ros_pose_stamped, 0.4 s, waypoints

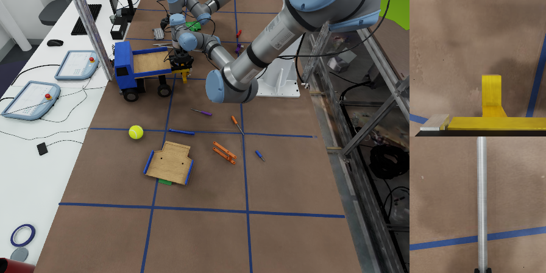R 577 -226 68, -7 10 -99, -17 -98 -9, 10. L 543 14 76, -1 -1 -100, 97 23 -2, 20. Camera 379 1118 998, 2 -57 -82, -100 -3 0
right_pose: {position: {x: 0.5771, y: -0.2259, z: 0.0678}, orientation: {x: -0.994, y: 0.084, z: 0.041, w: 0.049}}
right_gripper: {position: 0.0097}
left_pose: {position: {x: 0.5431, y: 0.0137, z: 0.0760}, orientation: {x: -0.620, y: -0.784, z: 0.007, w: 0.003}}
left_gripper: {position: 0.0205}

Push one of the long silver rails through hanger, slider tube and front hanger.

right_pose: {position: {x: 0.4333, y: -0.1747, z: 0.1093}, orientation: {x: -0.980, y: -0.006, z: 0.026, w: 0.197}}
right_gripper: {position: 0.0000}
left_pose: {position: {x: 0.5430, y: 0.0139, z: 0.0757}, orientation: {x: -0.621, y: -0.784, z: 0.007, w: 0.004}}
left_gripper: {position: 0.0000}
